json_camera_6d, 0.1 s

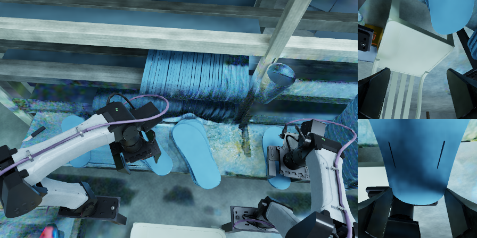R 357 203 761, -2 40 92, 99 13 -4, 79. L -123 150 709, 1 50 87, 92 -35 19, 87. Camera 858, 3 -50 -87
{"right": {"position": [0.357, 0.203, 0.761], "rotation": [0.130, -0.910, 0.395, 0.991, 0.126, -0.037], "gripper": 0.079}, "left": {"position": [-0.123, 0.150, 0.709], "rotation": [-0.399, -0.791, 0.463, 0.917, -0.352, 0.190], "gripper": 0.087}}

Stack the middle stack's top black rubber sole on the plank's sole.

{"right": {"position": [0.380, 0.205, 0.800], "rotation": [0.123, -0.927, 0.355, 0.992, 0.119, -0.032], "gripper": 0.038}, "left": {"position": [-0.083, 0.156, 0.700], "rotation": [-0.462, -0.761, 0.455, 0.887, -0.388, 0.252], "gripper": 0.087}}
